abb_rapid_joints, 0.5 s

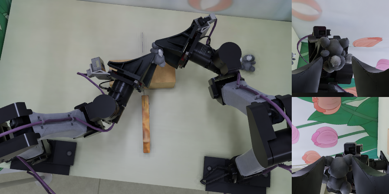R joints 22 101 38 65 -48 104, 313 -23 204, 35 94 4, -17 10 -98, 45. L joints -62 90 27 67 -42 -97, 270 -5 208, 94 -33 5, 1 18 98, 50. Camera 11 -20 978, 20 2 -98, 11 -99 0
T_ROB_R: MoveAbsJ [22.1,100.7,38.3,65.5,-47.6,103.5], vmax, fine, tool0;
T_ROB_R: g_MoveTo 45.0;
T_ROB_L: MoveAbsJ [-61.6,89.7,26.7,67.4,-42.4,-97.0], vmax, fine, tool0;
T_ROB_L: g_MoveTo 49.9;

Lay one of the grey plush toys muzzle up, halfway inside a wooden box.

T_ROB_R: g_MoveTo 29.3;
T_ROB_L: MoveAbsJ [-61.6,90.0,26.7,68.4,-40.9,-96.8], vmax, fine, tool0;
T_ROB_L: g_MoveTo 50.4;
